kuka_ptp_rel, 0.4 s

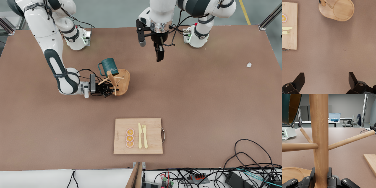R joints 20 31 -5 -122 95 105 -152, 482 -140 137, -9 97 -24, 100 9 -1, 26. L joints -24 6 -24 -90 5 95 36, 421 116 431, 1 2 -100, -100 -10 -1, 90. Camera 869 34 1040, -35 -1 -94, 2 100 -2

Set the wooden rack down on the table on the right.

R: PTP_REL {A1 -4.13, A2 0.01, A3 -2.90, A4 -0.81, A5 -5.01, A6 -4.33, A7 -1.10}
R: GRIP(0.4)
L: PTP_REL {A1 0.26, A2 0.02, A3 -0.30, A4 0.06, A5 0.07, A6 -0.03, A7 -0.04}
L: GRIP(89.2)
